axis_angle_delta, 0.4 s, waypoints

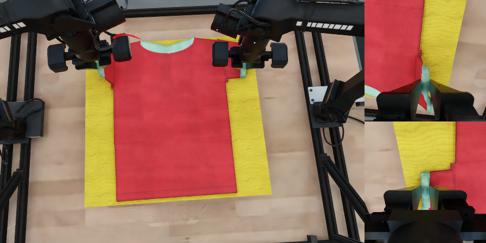R 125 -212 98, -2 -2 -100, 9 100 -2, 12. L 123 172 158, 0 -1 -100, -12 99 -1, 12. Camera -178 -27 812, 22 -1 -98, -6 -100 -1

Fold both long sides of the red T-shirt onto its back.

right position: 0.0 0.0 0.0; rotation: -0.56 -0.80 0.20 0.1; gripper: 0.0
left position: 0.1 -7.9 8.0; rotation: -1.00 0.01 0.01 13.1; gripper: 0.0
